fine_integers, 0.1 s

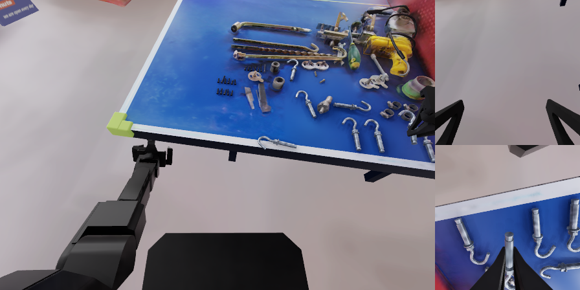R 455 -407 53, 0 1 -100, 34 94 1, 9. L 606 282 -289, 83 11 -55, 1 -98 -18, 99. Base. Camera 219 25 407, 50 0 -87, 0 -100 0
45465,-40733,5265,5451,30913,159,856,60592,28170,-28942,-26287,1087,-13986,9901,0,0,0

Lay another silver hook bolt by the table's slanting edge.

44781,-41310,4627,3414,31198,-54,0,60593,28169,-28944,-26298,1103,-13958,9898,0,0,-7
